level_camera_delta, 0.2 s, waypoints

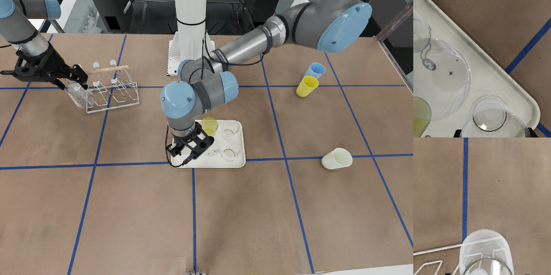R -478 546 445, 0 100 0, -100 0 -3, 81. L -49 621 240, 0 100 1, -70 1 -72, 72. Camera 704, 4 91 41, 100 -5 0

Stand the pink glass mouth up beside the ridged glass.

R500505500500500500499 L498503501500500500459
